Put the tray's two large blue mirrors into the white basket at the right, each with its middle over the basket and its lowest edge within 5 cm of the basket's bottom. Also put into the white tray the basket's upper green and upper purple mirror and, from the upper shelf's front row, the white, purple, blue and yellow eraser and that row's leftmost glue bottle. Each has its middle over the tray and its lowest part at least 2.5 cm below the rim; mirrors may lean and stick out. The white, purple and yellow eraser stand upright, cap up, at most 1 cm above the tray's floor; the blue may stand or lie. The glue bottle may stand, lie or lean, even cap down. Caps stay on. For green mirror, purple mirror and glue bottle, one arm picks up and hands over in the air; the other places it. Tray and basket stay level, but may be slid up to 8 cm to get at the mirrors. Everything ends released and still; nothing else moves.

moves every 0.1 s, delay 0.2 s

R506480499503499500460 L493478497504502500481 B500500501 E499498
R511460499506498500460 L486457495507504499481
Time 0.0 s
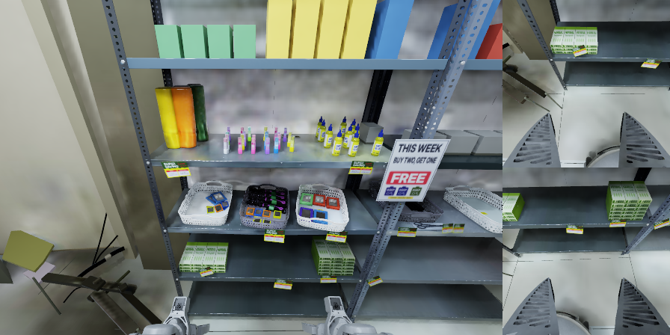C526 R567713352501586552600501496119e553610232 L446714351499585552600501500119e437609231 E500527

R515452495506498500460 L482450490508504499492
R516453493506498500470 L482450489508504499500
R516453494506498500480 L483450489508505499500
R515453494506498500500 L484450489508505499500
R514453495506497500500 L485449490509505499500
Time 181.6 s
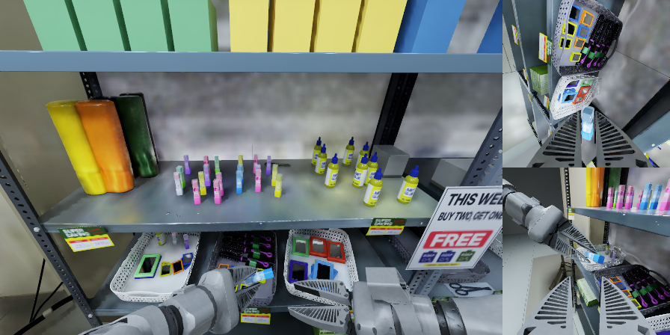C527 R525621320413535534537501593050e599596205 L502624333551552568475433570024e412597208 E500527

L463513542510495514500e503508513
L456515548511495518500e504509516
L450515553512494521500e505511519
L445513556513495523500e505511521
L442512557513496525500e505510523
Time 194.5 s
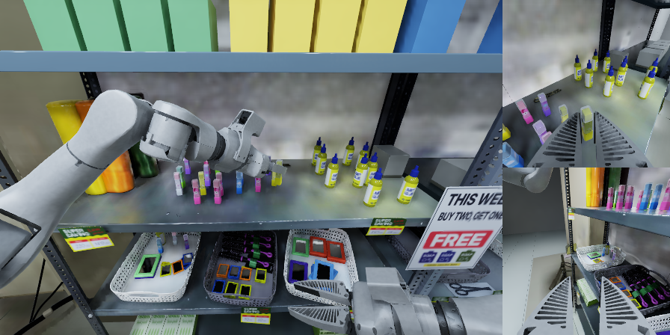C527 R525621320413535534537501593050e599596205 L520569379562549561570500429023e399553299 E500527

L499498500
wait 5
L501500501e500501500
L503502501500499498500e501505499
L507504501499500495500e500512497
L510508501499500493500e500520494
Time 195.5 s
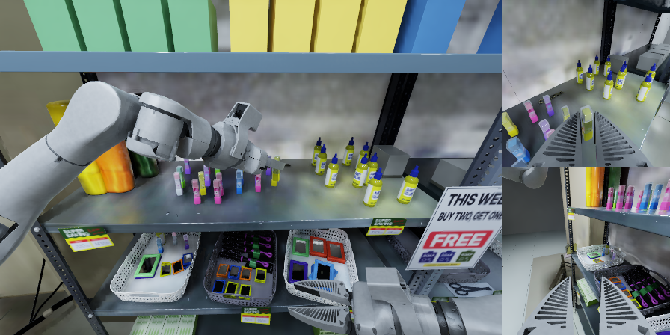C527 R525621320413535534537501593050e599596205 L518565378561547564572500431023e395549296 E500527

L513510501499500491500e500526491
L515511499498501488500e500531487
L514512499499501487500e500535483
L512513498500500486500e500538478
L510512496500500486500e500540474
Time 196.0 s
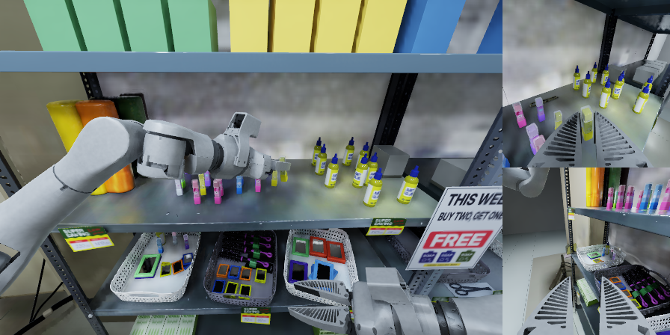C527 R525621320413535534537501593050e599596205 L523567380568537564571489431023e395560292 E500527

L506511494501501486500e501540469
L503509491504501486500e500540462
L499511486505500487500e500538456
L495511481506500489500e500534452
L492511476507501491500e500530448
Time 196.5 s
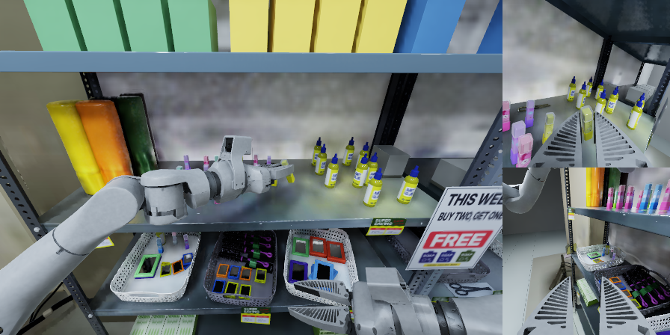C527 R525621320413535534537501593050e599596205 L525568379574514566567478429023e395578277 E500527

L490512470508502494500e501525445
L490515464509502497500e501519442
L492518458509503499500e501513441
L494520452509504502500e501507441
L497522448508505505500e500501443
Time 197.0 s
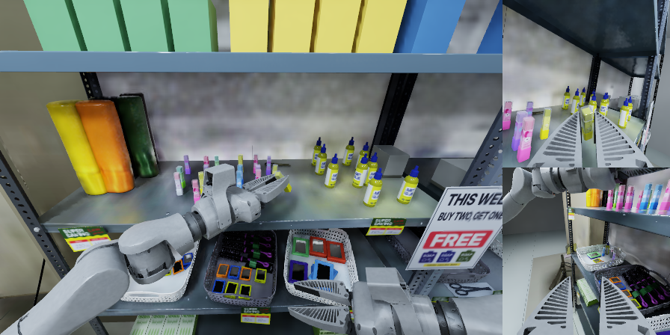C527 R525621320413535534537501593050e599596205 L520571366576494565564486424023e395590251 E500527

L501525445508506506500e500496445
L503527444507507508500e501492449
L504528444506507509500e501488453
L505528445505507509500e500486458
L506528448503508509500e501485464
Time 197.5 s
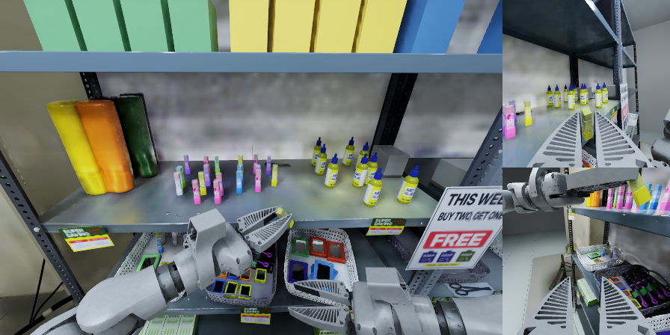C527 R525621320413535534537501593050e599596205 L519581340583493556556507418023e395589225 E500527

L506525454502507509500e501486470
L504521463502506507500e501488476
L503516472501505505500e501490483
L501510484500503503500e500494490
L501504493e500497495
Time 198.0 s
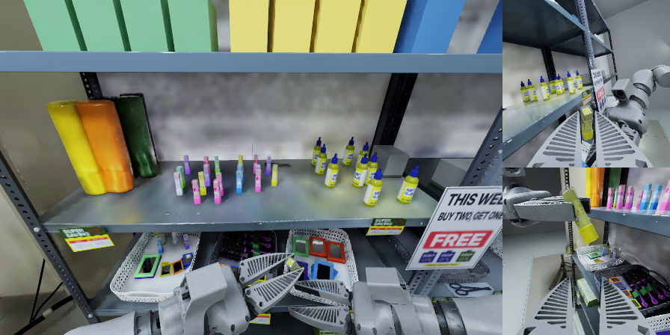C527 R525621320413535534537501593050e599596205 L522592318589503545544521412023e396583210 E500527

L500502497
hold
hold
hold
hold
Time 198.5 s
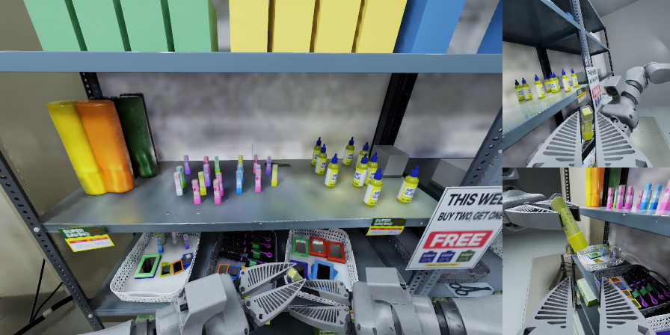C527 R525621320413535534537501593050e599596205 L522594315590504543542521412023e396582208 E500527

L497504504500499501500e501501500
L490514516500497503500e502504503
L479528532499494505500e503508506
L466540548498491507500e505512510
L454548561498488508500e506516514
L442553572497485508500e508518518
L430556579496483508500e509520522
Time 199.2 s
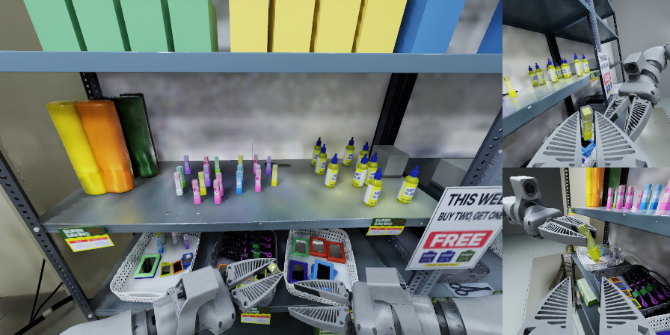C527 R525621320413535534537501593050e599596205 L512607329585512552548523416023e397586210 E500527

L420556582496481507500e510521525
L413554581495480506500e511521529
L409552578493480505500e512521532
L409549573493480503500e512520535
L413546565492480501500e513517537
